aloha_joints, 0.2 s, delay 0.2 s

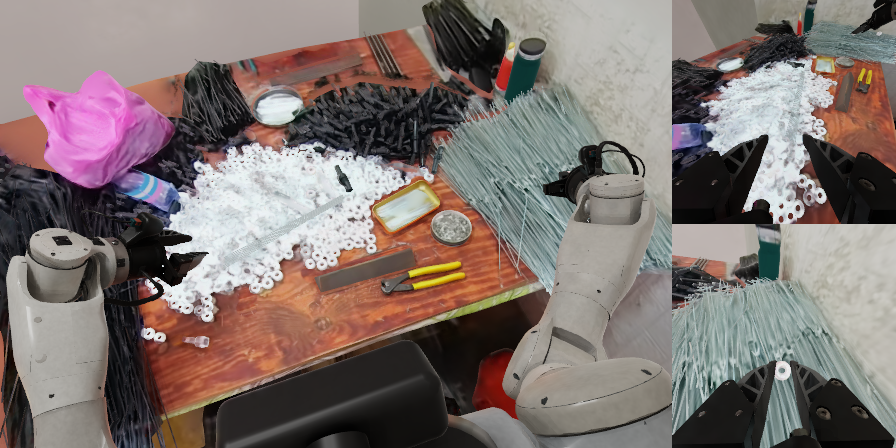R joints -69 -71 136 -67 -32 30 36, 480 -626 68, 71 -35 -61, -31 -93 18, 20. L joints 62 -68 -84 -78 20 29 -77, 529 147 122, 34 -66 -67, -89 -46 0, 45. Camera 0 4 882, 54 -13 -83, -30 -95 -4
[1.090, -1.185, -1.472, -1.364, 0.346, 0.498, -1.349, 0.55, -1.211, -1.242, 2.367, -1.178, -0.562, 0.530, 0.622, 0.24]

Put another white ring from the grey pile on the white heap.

[1.090, -1.185, -1.472, -1.364, 0.346, 0.498, -1.349, 0.56, -1.216, -1.239, 2.356, -1.248, -0.570, 0.594, 0.659, 0.11]
